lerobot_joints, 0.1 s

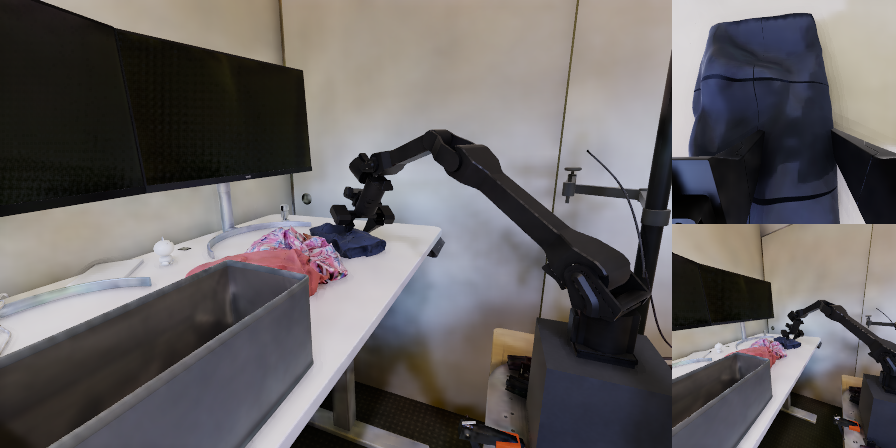R joints -35 147 130 -41 -4 7, 513 -348 33, 47 -25 -85, -63 -77 -12, 50. Camera 144 519 288, 43 -87 -23, -90 -44 -3
{"j1.pos": -35.2, "j2.pos": 147.0, "j3.pos": 129.9, "j4.pos": -40.8, "j5.pos": -3.7, "j6.pos": 7.1, "grip.pos": 59}

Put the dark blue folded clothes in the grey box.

{"j1.pos": -34.8, "j2.pos": 144.5, "j3.pos": 127.9, "j4.pos": -40.3, "j5.pos": -3.7, "j6.pos": 7.0, "grip.pos": 12}
